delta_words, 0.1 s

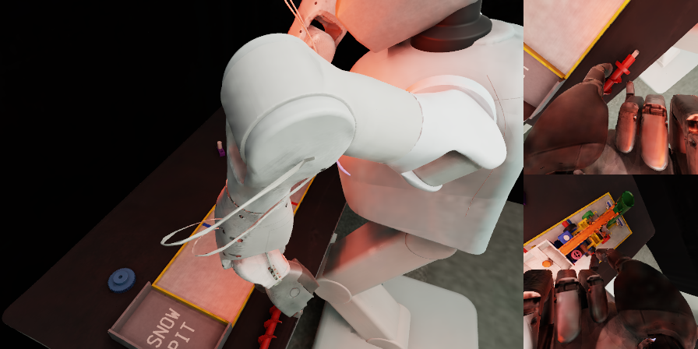R 106 532 834, -15 68 71, 25 -67 70, 0, tips -43 -90 189, -43 -94 190, -28 -77 96, -8 -81 90, 9 -89 81. L 43 709 382, 0 84 54, 91 23 -36, 39, tips -56 69 196, -54 117 197, -29 79 95, -10 81 92, 9 87 82. Camera 765, 0 68 73, 100 0 0

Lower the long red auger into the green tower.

R right 0t500500500i500500500m500500500 L right 2 down 2 near 2 ccw 1 open 3t500501500i500499500r500500500l500500500
